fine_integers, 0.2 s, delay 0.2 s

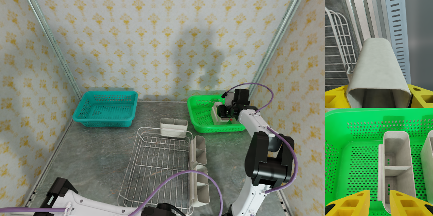R 516 -350 164, 71 9 -70, 8 -100 -4, 21. L -35 -46 164, 11 -6 -99, -98 18 -11, 52. Camera -100 -41 810, 70 2 -72, 3 -100 0
51572,-34952,16363,-28317,-924,-11814,2096,-3476,-4640,16431,-19820,23737,-1728,5152

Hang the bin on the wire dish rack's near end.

51619,-35011,15348,-28312,-798,-11382,2124,-2637,-3660,14390,-19216,23057,-864,1111
